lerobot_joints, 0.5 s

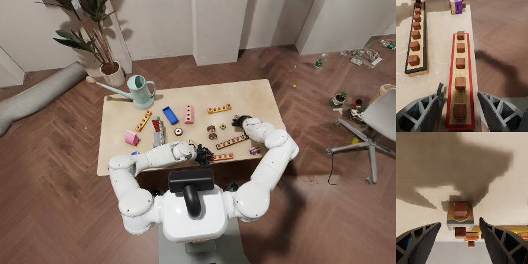R joints -2 -49 -53 -64 -61 3 -1, 609 -305 41, 69 14 -71, -21 98 0, 51. L joints 34 -61 6 -88 -43 19 -19, 352 -109 13, 5 -71 -70, -100 -6 -1, 45. Camera -138 -21 1304, 46 -1 -89, -6 -100 -2
{"right_j1.pos": -1.8, "right_j2.pos": -49.4, "right_j3.pos": -53.4, "right_j4.pos": -64.3, "right_j5.pos": -61.4, "right_j6.pos": 3.4, "right_j7.pos": -1.3, "right_grip.pos": 62, "left_j1.pos": 34.1, "left_j2.pos": -60.5, "left_j3.pos": 6.1, "left_j4.pos": -88.1, "left_j5.pos": -42.7, "left_j6.pos": 19.0, "left_j7.pos": -19.3, "left_grip.pos": 55}

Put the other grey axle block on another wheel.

{"right_j1.pos": -5.2, "right_j2.pos": -51.2, "right_j3.pos": -52.7, "right_j4.pos": -61.1, "right_j5.pos": -60.4, "right_j6.pos": 4.6, "right_j7.pos": -1.8, "right_grip.pos": 63, "left_j1.pos": 34.1, "left_j2.pos": -60.5, "left_j3.pos": 6.1, "left_j4.pos": -88.1, "left_j5.pos": -42.7, "left_j6.pos": 19.0, "left_j7.pos": -19.3, "left_grip.pos": 56}
